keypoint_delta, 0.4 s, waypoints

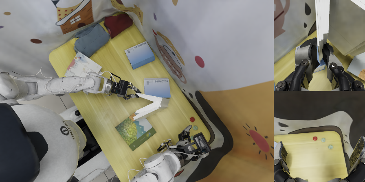R 269 784 -80, 78 47 42, 47 0 -88, 120. L 15 907 131, 97 11 -22, -24 17 -96, 6. Camera 1086, 0 99 16, 100 0 0

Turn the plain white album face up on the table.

R500500500 L435512480504497513499507502
